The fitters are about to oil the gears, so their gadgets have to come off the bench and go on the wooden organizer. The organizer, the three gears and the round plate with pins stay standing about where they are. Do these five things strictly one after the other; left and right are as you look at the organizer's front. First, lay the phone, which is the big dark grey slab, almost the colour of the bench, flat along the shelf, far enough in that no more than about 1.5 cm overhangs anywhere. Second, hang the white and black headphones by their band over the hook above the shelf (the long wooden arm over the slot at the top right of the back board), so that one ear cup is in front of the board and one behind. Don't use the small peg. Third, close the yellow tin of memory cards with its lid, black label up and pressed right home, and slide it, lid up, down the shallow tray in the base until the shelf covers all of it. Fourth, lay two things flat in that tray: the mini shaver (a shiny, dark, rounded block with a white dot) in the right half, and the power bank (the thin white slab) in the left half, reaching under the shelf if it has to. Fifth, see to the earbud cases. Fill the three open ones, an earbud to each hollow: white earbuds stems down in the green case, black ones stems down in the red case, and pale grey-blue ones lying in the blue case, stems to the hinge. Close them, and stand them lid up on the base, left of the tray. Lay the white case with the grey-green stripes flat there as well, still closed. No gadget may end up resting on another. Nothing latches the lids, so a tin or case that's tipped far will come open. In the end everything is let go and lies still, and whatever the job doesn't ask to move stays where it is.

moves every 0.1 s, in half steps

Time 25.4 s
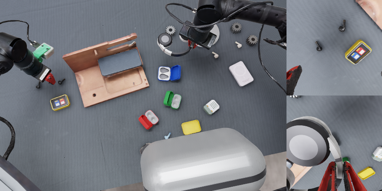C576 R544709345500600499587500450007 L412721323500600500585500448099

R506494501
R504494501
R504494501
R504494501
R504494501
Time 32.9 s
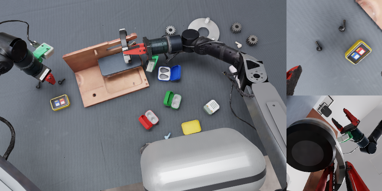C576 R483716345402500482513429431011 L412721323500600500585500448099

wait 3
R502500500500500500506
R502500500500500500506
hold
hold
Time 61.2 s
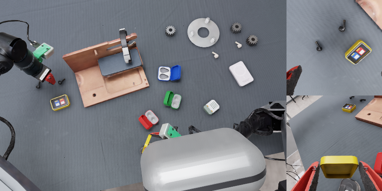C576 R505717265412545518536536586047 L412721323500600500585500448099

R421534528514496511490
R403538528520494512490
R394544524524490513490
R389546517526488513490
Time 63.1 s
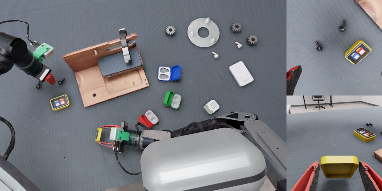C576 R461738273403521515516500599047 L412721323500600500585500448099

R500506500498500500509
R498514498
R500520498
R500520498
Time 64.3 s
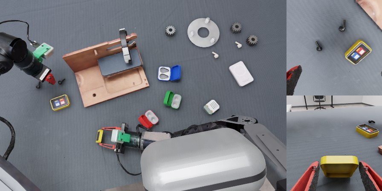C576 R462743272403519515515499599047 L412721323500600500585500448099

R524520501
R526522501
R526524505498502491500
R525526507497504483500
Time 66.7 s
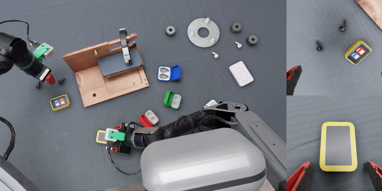C576 R471756271434574511516500599067 L412721323500600500585500448099

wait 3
R508488500
R516476499
R525456499498500502531
R536450505500502500531
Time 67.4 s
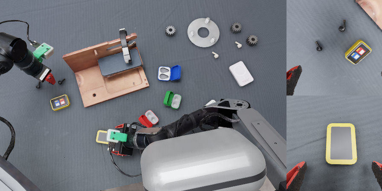C576 R474750270434574509515501599088 L412721323500600500585500448099

R544438513502502500518
R552432516
R555428521
R559428523
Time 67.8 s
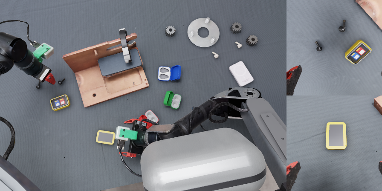C576 R484736270434574509515502599098 L412721323500600500585500448099

R535456519
R515484517
R505500507
R504502503
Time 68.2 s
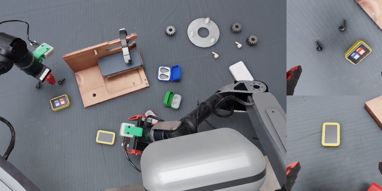C576 R486732273434574511515500599098 L412721323500600500585500448099

hold
hold
hold
R523506506499500494500
R577512523495496483500
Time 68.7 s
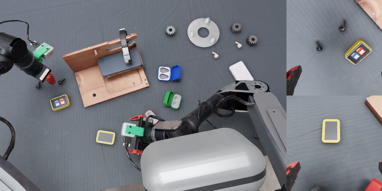C576 R490734272436577508514502599098 L412721323500600500585500448099

R641514539493494472500
R679504557494498468500
R673492552493502470500
R623486538496504481500
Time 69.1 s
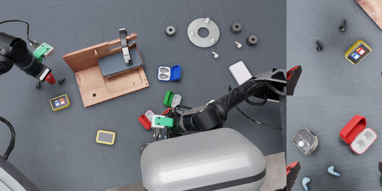C576 R520735278453588500512506599098 L412721323500600500585500448099

R557490523500502492500
R515494509
R498496502
R496496499
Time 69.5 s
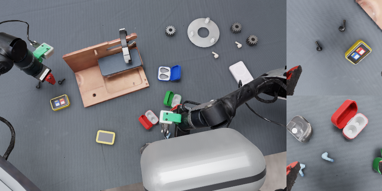C576 R525734280455590501513506599098 L412721323500600500585500448099

R496496499
R496498499
R496498499
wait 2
L500504498500500502500
L498518489499498506500
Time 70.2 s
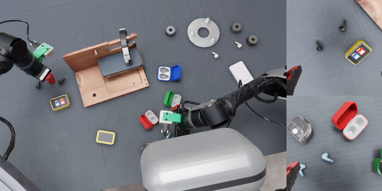C576 R525734280455589501512506599098 L412721324499600500585501448099

L496534477500496510500
L497552463501496515500
L493564452503496517500
L499568443507496518500
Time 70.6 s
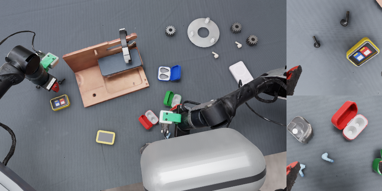C576 R525734280455589501512506599098 L412730317488599503586512451099

L506568436511496516500
L515562432515496515500
L524554429520496510500
L536546428524498505500
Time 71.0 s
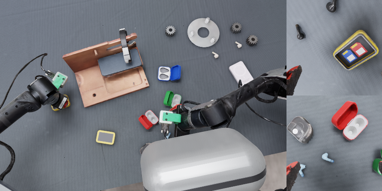C576 R525734280455589501512506599098 L417741306478596516586527458099

L545534425525498499500
L555522425525498495500
L559510428524496490500
L560500432521498486500
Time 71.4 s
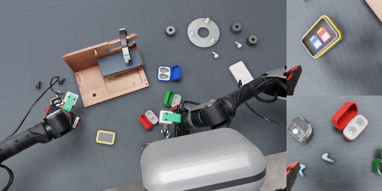C576 R525734280455589501512506599098 L429745293481592534589530466099

L554492439519498483500
L547488448517498485500
L536490460512498488500
L521494474505498493500
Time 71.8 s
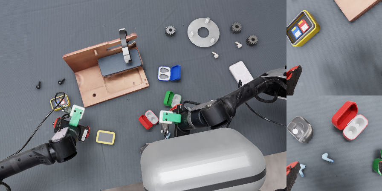C576 R525734280455589501512506599098 L438742284490589543592525471099

L507498487
L499500496
L498500498
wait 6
L512506492502500498500
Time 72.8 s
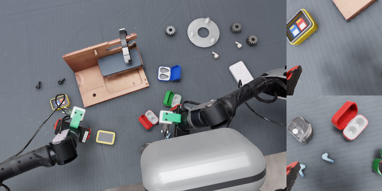C576 R525734280455589501512506599098 L438742283490589544593525471099

L547516478508500491500
L589524458512496482500
L625522444515494472500
L636508438517494465500
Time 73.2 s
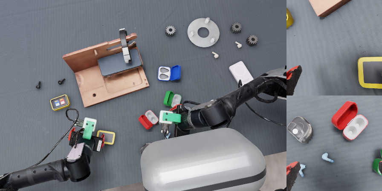C576 R525734280455589501512506599098 L454745275498584554597515480099

L619496443513492464500
L577492462507492473500
L538496483502498488500
L511498496
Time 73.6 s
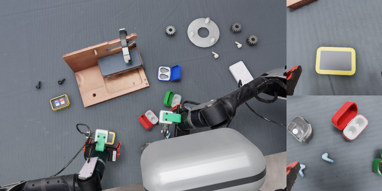C576 R525734280455589501512506599098 L467744269508581558599501484099

L506500501
L506500501
L504500501
L504500501
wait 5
L495508503500500500493
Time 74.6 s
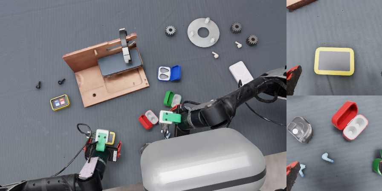C576 R525734280455589501512506599098 L467744269508581558599501484099

L491518506500500500494
L486522508
L485522505
L485520505
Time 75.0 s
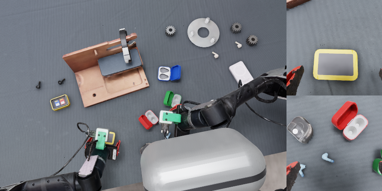C576 R525734280455589501512506599098 L467748270510581558599500483093

L485520505
L491518506
L497518506500500500500
L501516506
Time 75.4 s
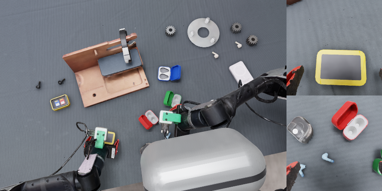C576 R525734280455589501512506599098 L465751271509581558599501484093

L501516506
L501510504
L501510504
L501512504
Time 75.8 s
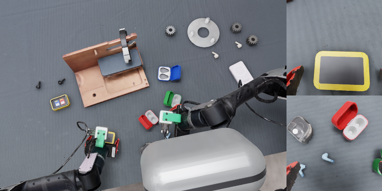C576 R525734280455589501512506599098 L465754272509581558599501484093

L501510504
L502504502
hold
hold
hold
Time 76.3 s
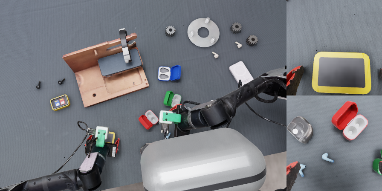C576 R525734280455589501512506599098 L465755273509581558599501483093

L500500502500500500460
L500500500500502500460
L500500500500502500460
L498500500500500500460
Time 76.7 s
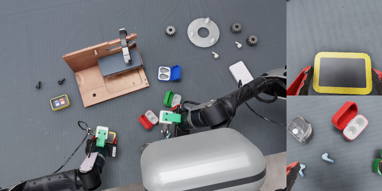C576 R525734280455589501512506599098 L466755273510581558598501483070

L498502500500500500460
L498500500500500500460
L496490501
L496480501500498502490
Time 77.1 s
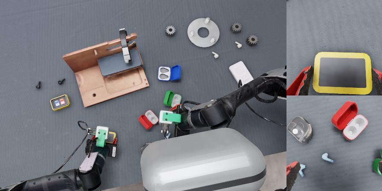C576 R525734280455589501512506599098 L466754273510581558598501483070

L496472501
L498468502
L498480502
L496492501
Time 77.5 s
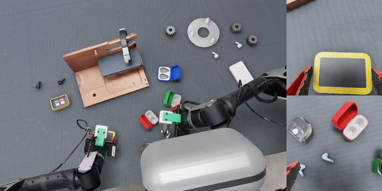C576 R525734280455589501512506599098 L466750273509581558599501483070

hold
hold
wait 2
L477500516502492502490
L418502558504472509490
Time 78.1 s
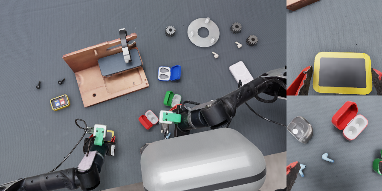C576 R525734280455589501512506599098 L462750275506581558599501488070

L346496601511448514490
L302478621517434518490
L307462606517438516490
L364462570514458511490
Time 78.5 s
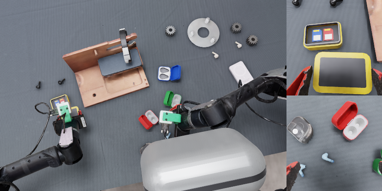C576 R525734280455589501512506599098 L428745296474574562595509529070

L440480527507482505490
L485498503
hold
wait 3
L500506508
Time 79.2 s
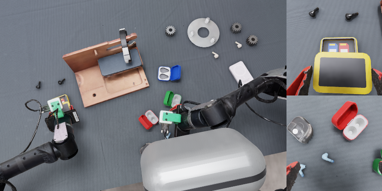C576 R525734280455589501512506599098 L423744298470572562593510534070

L499508518
L497508524
L501506525
L499504524500502498490
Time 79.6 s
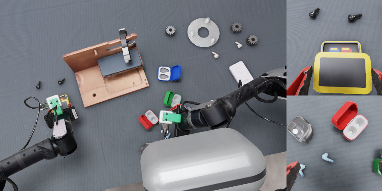C576 R525734280455589501512506599098 L422746301469573562593510535070

L499504526
L497502526
L499504526500500500490
L501502516
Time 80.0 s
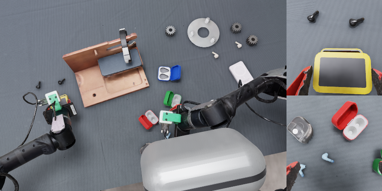C576 R525734280455589501512506599098 L420747304469573561593510535070

L506506511
L505512505
L505514505
L506508503
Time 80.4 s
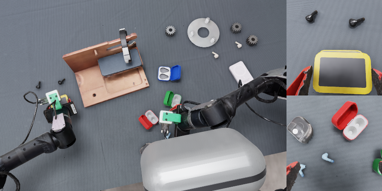C576 R525734280455589501512506599098 L420748305469573561593510535070

L506502503
L501498504
L497496507
L493496507
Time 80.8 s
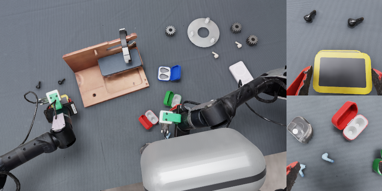C576 R525734280455589501512506599098 L420749306470573561593510535070

L491496506
L489496506
L491496504
L493498505
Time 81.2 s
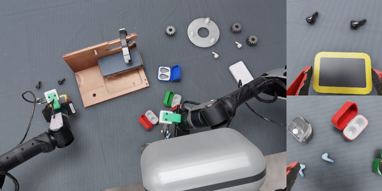C576 R525734280455589501512506599098 L419748306470573561593510535070

L493498507
L493496507
L495496505
L497498504
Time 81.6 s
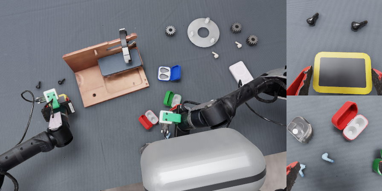C576 R525734280455589501512506599098 L418748307470573561593509535070

L498500502497500495490
L498504502494500489490
L495500505494500491490
L493500505495498493490
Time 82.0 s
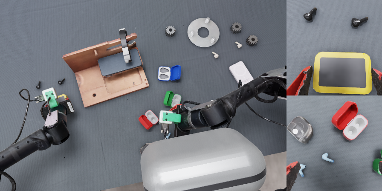C576 R525734280455589501512506599098 L418749307475578558594505534070

L497502504495500493490
L497502504495500493490
L495502503495500493490
L495500503497500495490
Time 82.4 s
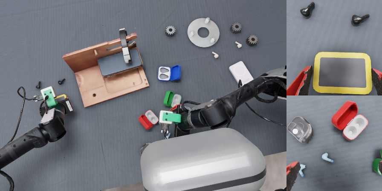C576 R525734280455589501512506599098 L418750307479581555594501534070

L497500504
L500502502
L502502502
L502504502
L502504502
L502506500
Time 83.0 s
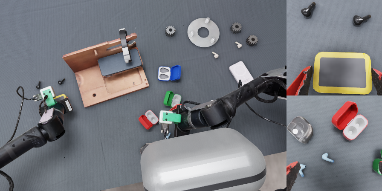C576 R525734280455589501512506599098 L417750307479581555594501535070

L502506500
L502506500
L502506500
L504506501
L502506498
L502506498
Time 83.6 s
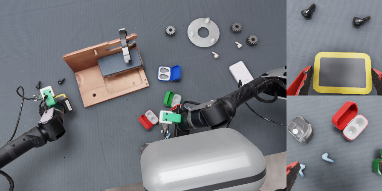C576 R525734280455589501512506599098 L417750307478581555594501535070

L502506498
L503506496
L503506496
L503506496
L503506496
L503506496498500498514
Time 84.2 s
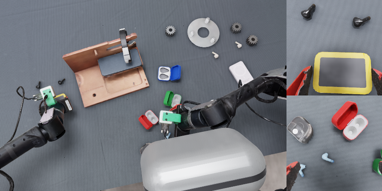C576 R525734280455589501512506599098 L417751307478580555594501535070

L503504496498500498513
L503504496498500500511
L501492504
L501492506
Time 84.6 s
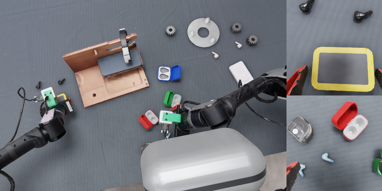C576 R525734280455589501512506599098 L418752306479581554594501535082

L499494504
L499494504
L500504502
L500512502
L500512500
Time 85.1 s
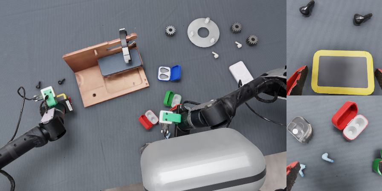C576 R525734280455589501512506599098 L417752307478581555594502535082

L502508498
L500504498
hold
L500504500500500498460
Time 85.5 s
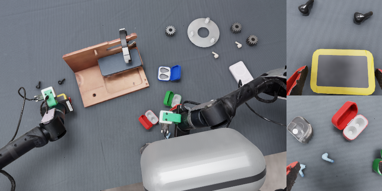C576 R525734280455589501512506599098 L418753307479581555594501535076

L500504500500500498460
L500504498500500500460
L498504498500500500460
L500504498500500500460
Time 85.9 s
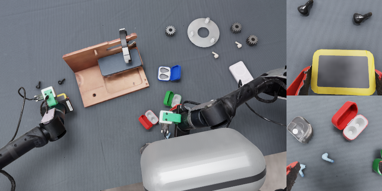C576 R525734280455589501512506599098 L418753307479581555594501534070

L498486498
L498468498
L516446503
L526428515
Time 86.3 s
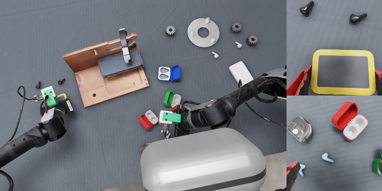C576 R525734280455589501512506599098 L420747306479582554594501535070

L521448516
L508476512
L501492504
L501492504
L501492504
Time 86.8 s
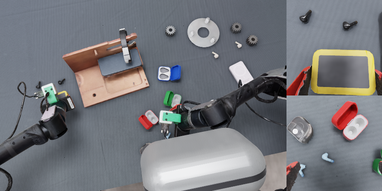C576 R525734280455589501512506599098 L421744307479581554594501535070

L501492504
L501492504
L499494504
hold
